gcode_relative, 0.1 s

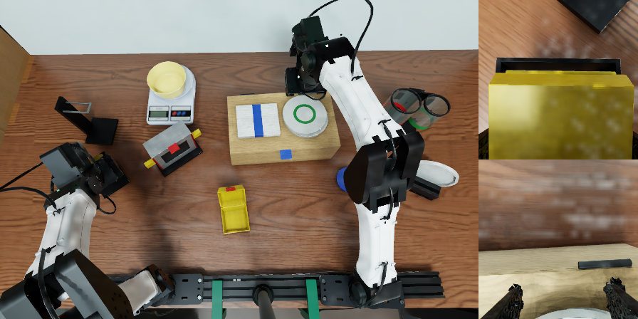R 525 -116 129, 35 1 -94, 6 -100 1, 49. L 289 437 87, 45 32 -83, 59 -81 1, 72. Camera 64 34 799, 35 3 -94, 1 -100 -3

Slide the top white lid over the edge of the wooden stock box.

T1 G91 G1 X-1.4 Y0.0 Z0.0 A0.0 B0.2 C0.1 S50.2
T2 G91 G1 X0.2 Y0.0 Z-6.4 A-0.7 B0.9 C0.0 S68.1
